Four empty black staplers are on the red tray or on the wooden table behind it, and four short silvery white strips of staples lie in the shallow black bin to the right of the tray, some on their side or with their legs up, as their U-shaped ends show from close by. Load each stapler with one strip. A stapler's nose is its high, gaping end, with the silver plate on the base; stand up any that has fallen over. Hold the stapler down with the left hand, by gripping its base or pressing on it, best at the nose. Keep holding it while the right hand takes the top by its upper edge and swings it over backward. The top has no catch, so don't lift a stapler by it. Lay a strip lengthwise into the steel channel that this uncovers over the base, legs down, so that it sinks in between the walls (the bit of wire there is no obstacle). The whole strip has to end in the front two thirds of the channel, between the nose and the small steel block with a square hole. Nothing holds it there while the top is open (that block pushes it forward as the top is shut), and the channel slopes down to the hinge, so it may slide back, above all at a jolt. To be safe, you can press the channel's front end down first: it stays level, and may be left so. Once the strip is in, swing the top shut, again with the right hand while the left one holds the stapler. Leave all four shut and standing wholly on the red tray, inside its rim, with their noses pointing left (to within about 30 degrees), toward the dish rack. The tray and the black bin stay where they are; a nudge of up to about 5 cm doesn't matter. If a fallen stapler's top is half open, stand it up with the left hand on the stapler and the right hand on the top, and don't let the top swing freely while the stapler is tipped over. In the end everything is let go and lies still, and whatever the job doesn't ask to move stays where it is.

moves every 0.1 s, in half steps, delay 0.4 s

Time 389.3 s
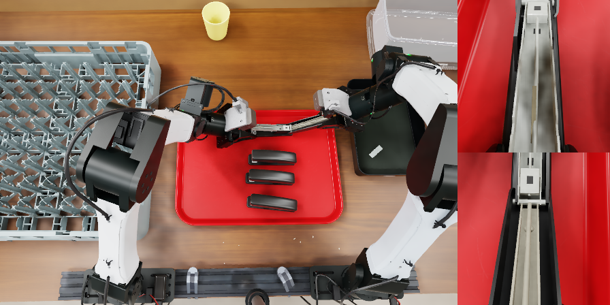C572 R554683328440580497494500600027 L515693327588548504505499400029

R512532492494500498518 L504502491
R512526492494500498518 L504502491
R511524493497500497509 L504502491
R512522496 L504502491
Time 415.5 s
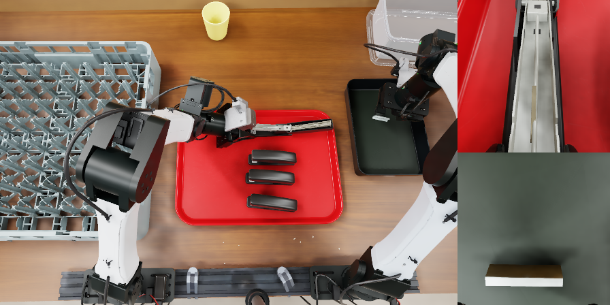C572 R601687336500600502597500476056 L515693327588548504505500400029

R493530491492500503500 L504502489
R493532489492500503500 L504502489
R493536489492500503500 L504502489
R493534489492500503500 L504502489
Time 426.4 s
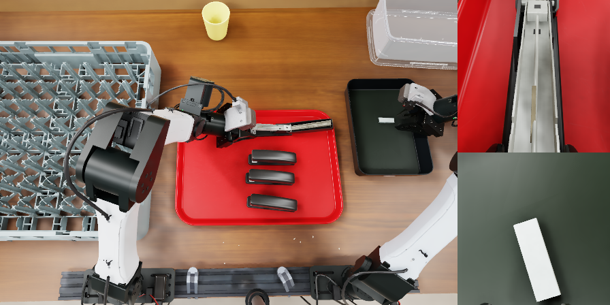C572 R609691331452587508532509594033 L515693327587548504505500400029

R491476535518490498500 L504502489
R491476535518490498500 L504502489
R491476535518492498500 L504502489
R491478529515492499500 L504502489
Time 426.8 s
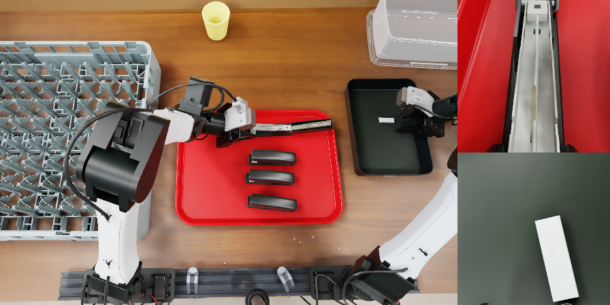C572 R609691330452588504527510596033 L515693327587548504505500400029

R492482522513496501500 L504502489
R496484516510498502500 L504502489
R498486510506500502500 L504502489
R500488506 L504502489
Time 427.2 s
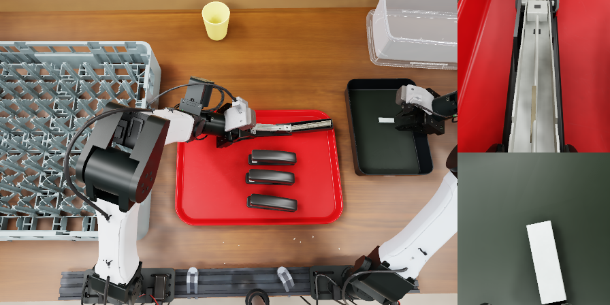C572 R609690333453588506523506597033 L515693327587548504505500400029

R499490504 L504502489
R498496499 L504502489
R499496497 L504502489
R499496497 L504502489
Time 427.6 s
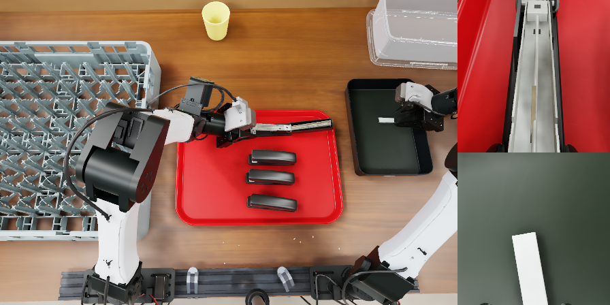C572 R608689335453588509522502597033 L515693327587548504505500400029

R499496497 L504502489
L504502489
L504502489
L504502489
R501462481508506497500 L504502489
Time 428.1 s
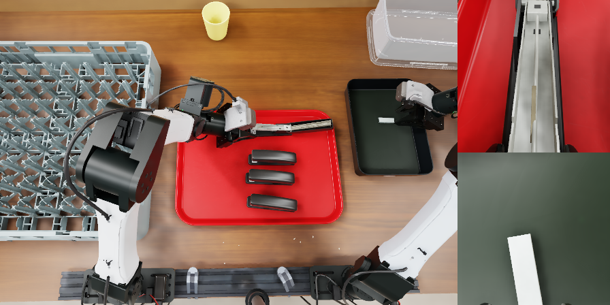C572 R608689335452587509522503597033 L515693327587548504505500400029

R500426461515510495500 L504502489
R503402458524514494500 L504502489
R511400466528518494500 L504502489
R513426471525518497500 L504502489
R508448469517518500500 L504502489
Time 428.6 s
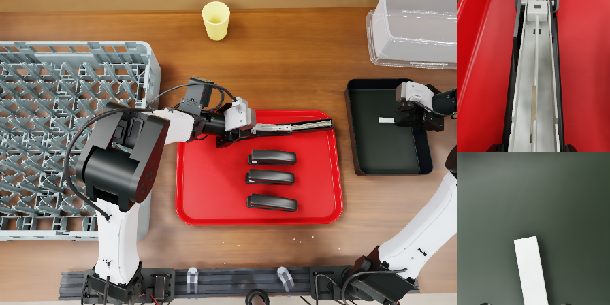C572 R606685332453588510522500597033 L515693327587548504505500400029

R503468475511514504500 L504502489
R505478482507512505500 L504502489
R504492489504510506500 L504502489
R505504491500508504500 L504502489
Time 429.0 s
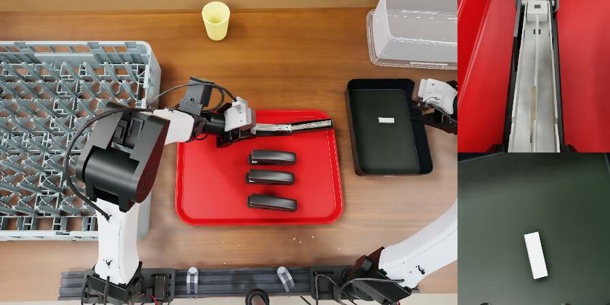C572 R608668328459587528528483594033 L515693327587548504505500400029

R505508491499508504500 L504502489
R505508491499508504500 L504502489
R506508489499506504500 L504502489
R506508489499506504500 L504502489
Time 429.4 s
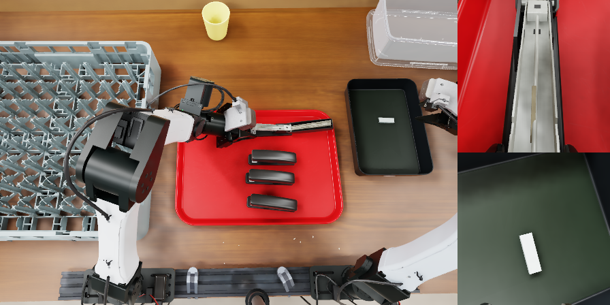C572 R607664327460585533531479593033 L515693327587548504505500400029

R507506492 L504502489
R503504497 L504502489
L504502489
L504502489
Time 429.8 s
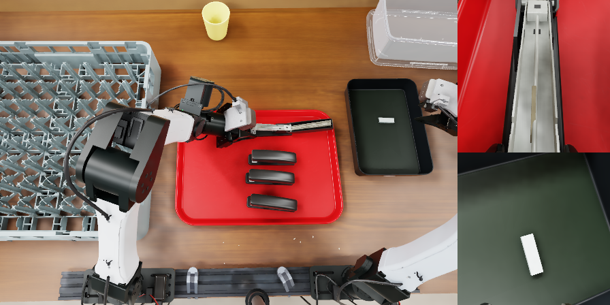C572 R608665326459585533533480592033 L515693327587548504505500400029

L504502489
L504502489
L504502489
R505518521494492493500 L504502489
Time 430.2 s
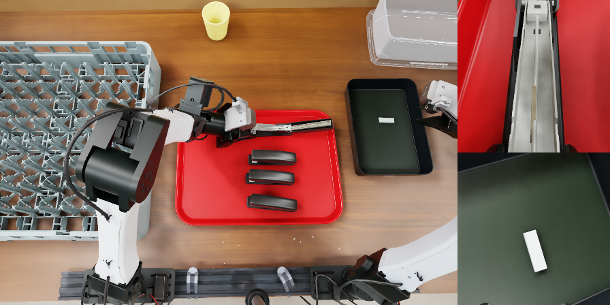C572 R608665326459585533534480592033 L515693327587548504505500400029

R507538543488482487500 L504502489
R512542547487482484500 L504502489
R507566543477476481500 L504502489
R511574534472472479500 L504502489
R517580530469470473500 L504502489
R514582518469470473500 L504502489
R512566509474476477500 L504502489
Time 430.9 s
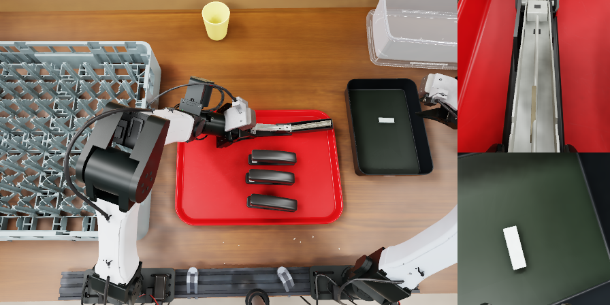C572 R609668332461588528528482594033 L515693327587548504505500400029

R513556501477480481500 L504502489
R512550496480482484500 L504502489
R509550493480484486500 L504502489
R505548491481484488500 L504502489
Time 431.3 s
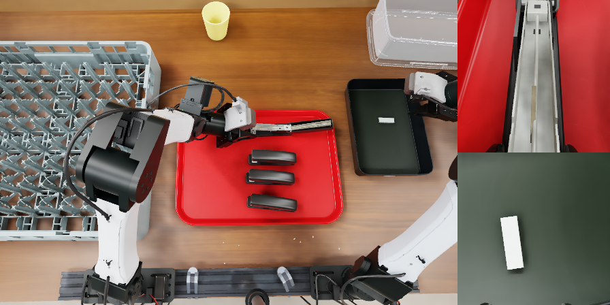C572 R610677336467594512515493599033 L515693327587548504505500400029

R502542494485486490500 L504502489
R504538501488488491500 L504502489
R504538506492490493500 L504502489
R505540510497490492500 L504502489
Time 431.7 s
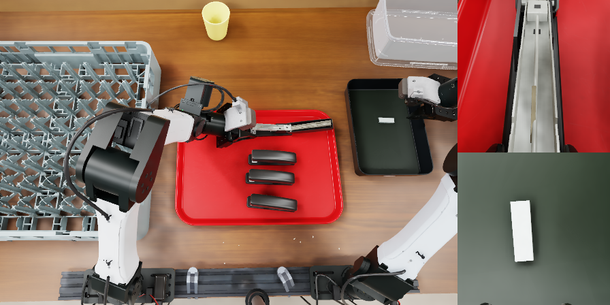C572 R612682335471596504511499599033 L515693327587548504505500400029

R505540510497490492500 L504502489
R499538504493490495500 L504502489
R495536496491490496500 L504502489
R495536496490492498500 L504502489
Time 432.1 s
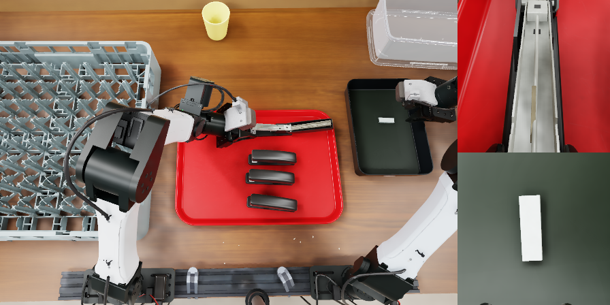C572 R613683335474596503510500600033 L515693327587548504505500400029

R493536495490492498500 L504502489
R493536495490492498500 L504502489
R495536496490492498500 L504502489
R494530498493492497500 L504502489
R499514502497494497500 L504502489
L504502489
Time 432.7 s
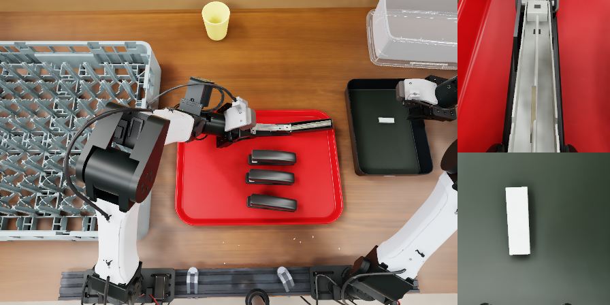C572 R613684336475597503509499600033 L515693327587548504505500400029

R504498501 L504502489
R503498503 L504502489
R503498503 L504502489
R501498503 L504502489
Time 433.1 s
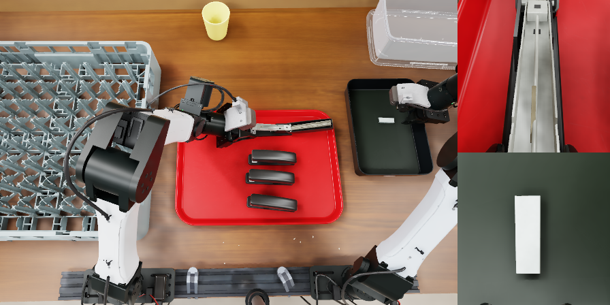C572 R612688335475597498505503600033 L515693327587548504505500400029

R501498503 L504502489
R501498503 L504502489
L504502489
L504502489
L504502489
R485502499499500502500 L504502489
R472504496 L504502489
R469506492497498503500 L504502489
R462506488494500504500 L504502489
R467498490 L504502489
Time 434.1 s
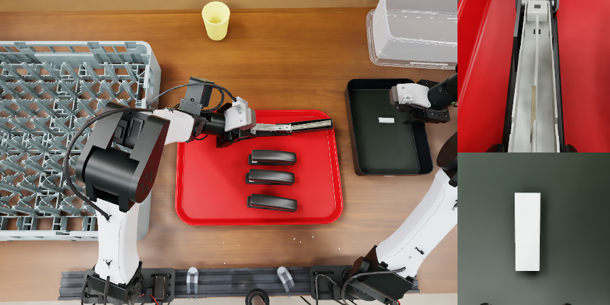C572 R613688335476597499505502600033 L515693327587548504505500400029

R472498489 L504502489
R475492493500504500500 L504502489
R477488498 L504502489
R482488495 L504502489
